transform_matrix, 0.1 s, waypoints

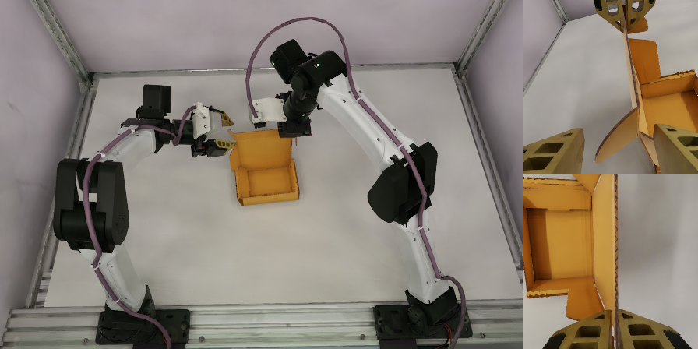R 402 -16 175, 15 27 -95, 98 9 18, 1. L 407 111 158, 18 -92 -36, -97 -9 -24, 44. Camera -141 21 943, 49 2 -87, -1 -100 -3
right matrix: -0.130 0.980 0.150 0.402 0.958 0.086 0.273 -0.016 0.255 0.179 -0.950 0.175; gripper: 0.001
left matrix: -0.191 -0.966 0.176 0.407 -0.386 -0.091 -0.918 0.111 0.902 -0.243 -0.355 0.158; gripper: 0.044

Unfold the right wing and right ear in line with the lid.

right matrix: -0.129 0.981 0.145 0.402 0.956 0.084 0.281 -0.016 0.264 0.175 -0.949 0.176; gripper: 0.000
left matrix: -0.186 -0.964 0.189 0.399 -0.384 -0.106 -0.917 0.117 0.904 -0.243 -0.351 0.155
